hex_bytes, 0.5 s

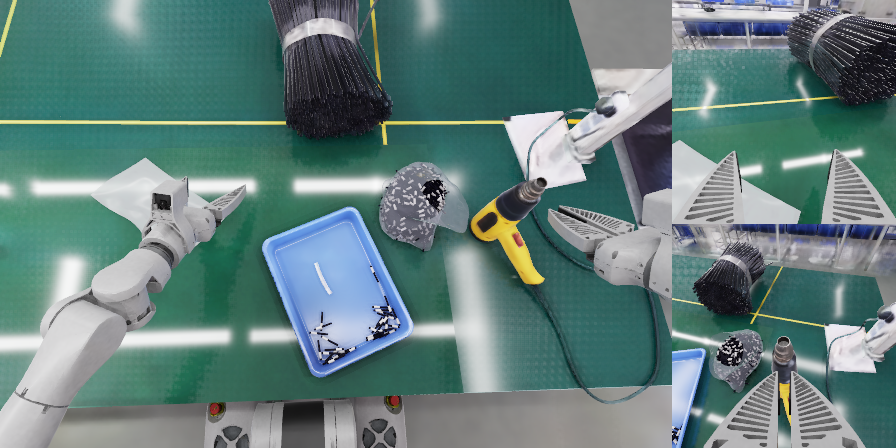R 402 580 217, -19 74 64, 96 1 28, 13. L -227 771 343, 16 60 79, 99 -7 -15, 119. Camera 834, 5 95 32, 100 -5 0

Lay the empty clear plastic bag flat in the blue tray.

800800800800800800E198586DD90086B848792000
